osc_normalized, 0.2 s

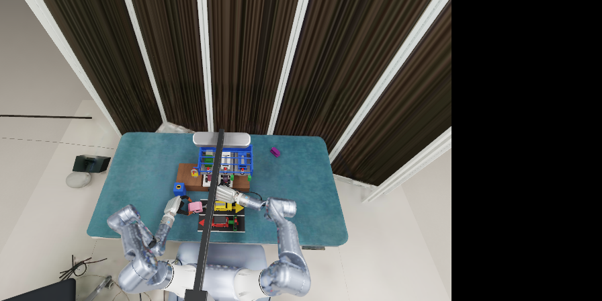R 465 -3 86, 50 1 -87, -2 100 0, 28, tips -21 97 107, -39 120 132, -34 77 77, -48 82 64, -65 80 58. L 364 177 57, 18 -79 -59, 98 21 0, 56, tips -4 90 126, 11 134 149, 13 82 72, 32 78 72, 49 80 66. Camera -93 -35 1273, 56 3 -82, 5 -100 0

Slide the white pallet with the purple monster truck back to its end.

[0.000, -0.004, -0.004, 0.007, -0.002, -0.002, 0.98, 0.010, 0.012, -0.024, 0.003, -0.035, -0.012, 0.000, 0.000, 0.000, 0.000, 0.000, 0.000, 0.000, 0.000, 0.000, 0.000, 0.000, 0.000, 0.000, 0.000, 0.000, -0.17, 0.000, 0.000, 0.000, 0.000, 0.000, 0.000, 0.000, 0.000, 0.000, 0.000, 0.000, 0.000, 0.000, 0.000, 0.000]
